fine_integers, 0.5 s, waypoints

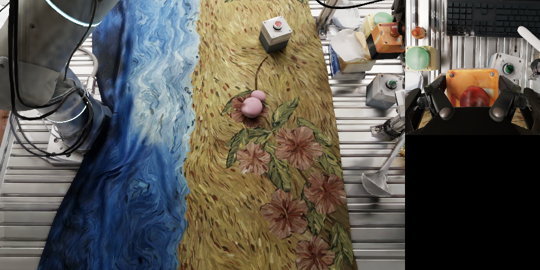R 889 201 182, 34 1 -94, 3 -100 0, 77. Camera 366 -352 842, -2 37 -93, 100 1 -2
88859,20061,18181,-30878,-444,-5383,7710

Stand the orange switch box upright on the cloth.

85325,19790,20763,-30891,-456,-5396,3682
